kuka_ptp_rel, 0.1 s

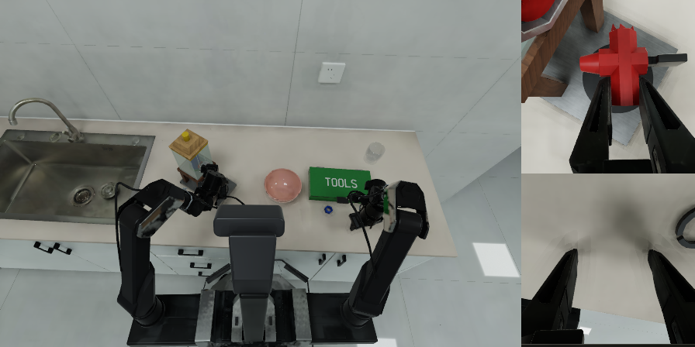R joints -14 107 -51 24 2 -30, 264 -396 19, -1 0 -100, 28 -96 0, 51. L joints -34 112 -51 -22 24 -18, 402 148 78, 70 -4 -71, -7 -100 -1, 20. Camera -95 -14 981, 52 -1 -85, 0 -100 1

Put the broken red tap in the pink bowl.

R: PTP_REL {A1 -1.20, A2 0.75, A3 -2.20, A4 1.35, A5 0.21, A6 -1.31}
R: GRIP(50.6)
L: PTP_REL {A1 -1.36, A2 0.51, A3 -2.85, A4 2.88, A5 -0.05, A6 0.68}
L: GRIP(0.0)
